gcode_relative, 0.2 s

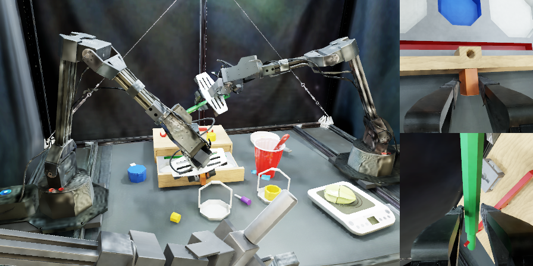R 295 44 182, 75 19 -63, -53 -39 -76, 16. L 29 92 44, 63 -25 -74, -9 -96 25, 16. Camera -745 287 525, 90 -21 -39, -23 -97 1

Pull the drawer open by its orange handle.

T1 G91 G1 X-11.4 Y2.6 Z-5.2 A4.6 B5.3 C-4.6 S0.0
T2 G91 G1 X-0.8 Y-0.7 Z0.4 A0.0 B0.0 C0.0 S2.8
